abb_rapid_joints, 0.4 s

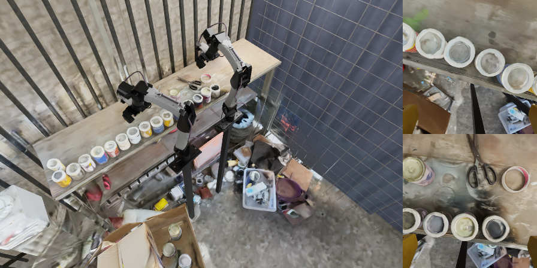R joints -12 78 99 -85 -5 -12, 275 -255 887, 45 0 -89, 1 -100 0, 94. L joints 22 79 94 -83 7 11, 269 296 861, 39 3 -92, 16 -99 3, 94. Camera -551 646 1816, 40 -42 -81, -72 -69 0
T_ROB_R: MoveAbsJ [-12.3,77.7,98.5,-84.7,-5.2,-11.8], vmax, fine, tool0;
T_ROB_R: g_MoveTo 94.0;
T_ROB_L: MoveAbsJ [21.7,79.0,94.2,-83.0,7.0,11.1], vmax, fine, tool0;
T_ROB_L: g_MoveTo 94.0;

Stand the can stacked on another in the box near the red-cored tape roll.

T_ROB_L: MoveAbsJ [42.4,88.4,89.9,-81.9,2.4,6.6], vmax, fine, tool0;
